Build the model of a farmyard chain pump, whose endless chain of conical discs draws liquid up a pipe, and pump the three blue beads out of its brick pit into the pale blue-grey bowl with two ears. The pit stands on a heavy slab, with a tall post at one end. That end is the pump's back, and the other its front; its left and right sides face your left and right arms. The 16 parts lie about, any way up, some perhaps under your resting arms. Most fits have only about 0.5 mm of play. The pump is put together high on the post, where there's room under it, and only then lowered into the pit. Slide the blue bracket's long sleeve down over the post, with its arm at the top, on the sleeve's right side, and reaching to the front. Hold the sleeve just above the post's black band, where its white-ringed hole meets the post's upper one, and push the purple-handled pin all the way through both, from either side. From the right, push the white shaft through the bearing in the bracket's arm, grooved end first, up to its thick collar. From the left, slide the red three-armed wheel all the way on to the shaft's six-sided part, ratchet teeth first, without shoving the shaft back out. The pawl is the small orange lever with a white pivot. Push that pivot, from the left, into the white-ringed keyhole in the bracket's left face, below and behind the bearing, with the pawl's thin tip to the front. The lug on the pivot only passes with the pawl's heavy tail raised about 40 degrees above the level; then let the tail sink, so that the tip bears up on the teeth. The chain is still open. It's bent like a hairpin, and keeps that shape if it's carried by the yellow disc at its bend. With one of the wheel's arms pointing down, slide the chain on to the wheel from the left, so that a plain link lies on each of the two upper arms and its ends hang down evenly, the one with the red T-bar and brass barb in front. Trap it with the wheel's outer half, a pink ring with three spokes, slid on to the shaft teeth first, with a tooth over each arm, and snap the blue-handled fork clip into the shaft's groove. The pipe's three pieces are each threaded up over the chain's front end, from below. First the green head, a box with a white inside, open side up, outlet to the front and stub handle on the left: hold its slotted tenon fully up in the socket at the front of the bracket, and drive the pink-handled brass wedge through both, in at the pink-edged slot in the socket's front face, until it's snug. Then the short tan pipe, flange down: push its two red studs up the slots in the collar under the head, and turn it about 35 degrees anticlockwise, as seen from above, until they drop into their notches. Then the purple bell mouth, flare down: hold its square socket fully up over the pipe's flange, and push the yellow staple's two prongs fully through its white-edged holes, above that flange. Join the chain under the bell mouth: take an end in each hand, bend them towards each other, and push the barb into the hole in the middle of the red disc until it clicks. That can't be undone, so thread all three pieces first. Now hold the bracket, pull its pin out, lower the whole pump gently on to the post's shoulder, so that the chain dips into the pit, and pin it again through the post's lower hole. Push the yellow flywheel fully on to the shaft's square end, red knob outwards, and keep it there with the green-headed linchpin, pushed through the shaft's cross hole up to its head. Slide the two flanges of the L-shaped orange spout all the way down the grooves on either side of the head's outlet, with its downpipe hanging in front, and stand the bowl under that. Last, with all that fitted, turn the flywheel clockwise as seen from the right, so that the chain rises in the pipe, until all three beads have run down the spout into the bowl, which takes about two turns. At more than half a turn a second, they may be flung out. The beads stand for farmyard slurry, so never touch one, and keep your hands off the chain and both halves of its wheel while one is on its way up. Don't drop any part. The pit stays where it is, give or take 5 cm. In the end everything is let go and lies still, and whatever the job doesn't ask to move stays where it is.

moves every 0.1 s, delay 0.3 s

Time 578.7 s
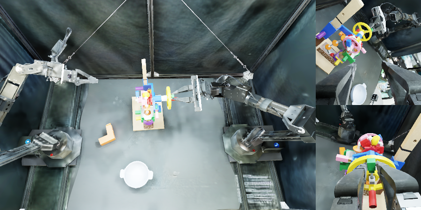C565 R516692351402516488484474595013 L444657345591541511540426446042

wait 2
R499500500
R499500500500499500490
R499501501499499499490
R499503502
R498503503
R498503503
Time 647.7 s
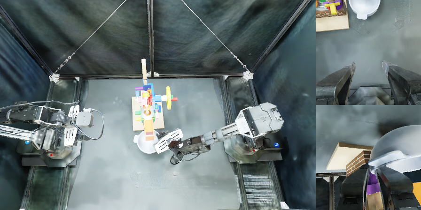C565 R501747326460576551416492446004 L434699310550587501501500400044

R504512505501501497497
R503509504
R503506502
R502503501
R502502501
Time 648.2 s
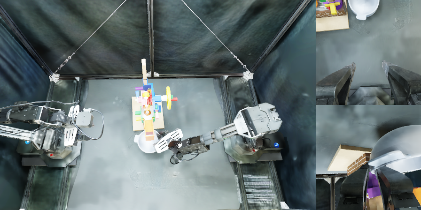C565 R502749327462577551416493447004 L434699310550587501501500400044

R502502501
R502502501
hold
hold
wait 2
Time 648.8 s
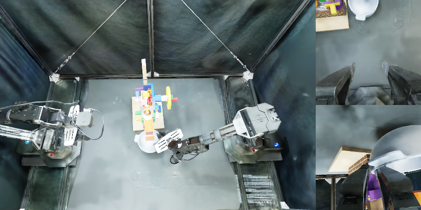C565 R502750327463577552415494447004 L434699310550587501501500400044

hold
R499501500
R500504500
R500505500
R499505500
R499506500
R500506501
R500503500
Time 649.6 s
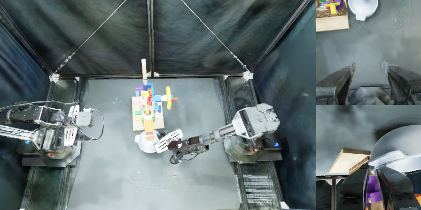C565 R502751327463577552415495447004 L434699310550587501501500400044

R501503501
R500500500
hold
hold
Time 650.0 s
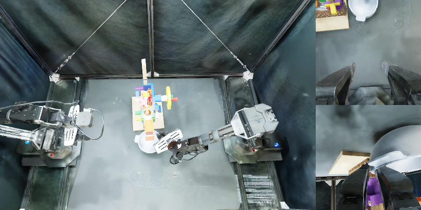C565 R502752327462577552415494447004 L434699310550587501501500400044

hold
R500500500500500500514
R500500500500500500513
R500500500500500500509
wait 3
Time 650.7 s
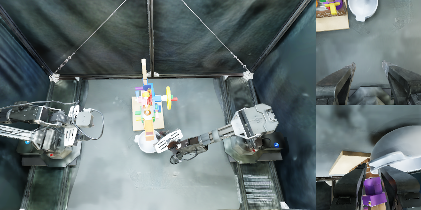C565 R502752327463577552415494447015 L434699310550587501501500400044

R502496497
R504491494
R508483490
R511474483
R507478486
R503487491
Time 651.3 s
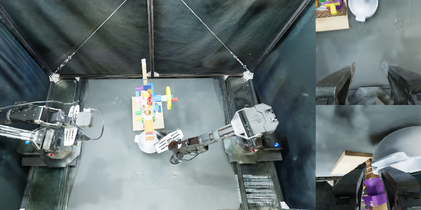C565 R504752327464577553414495448015 L434699310550587501501500400044

R501493496
R500494497
R499494497
R499494497
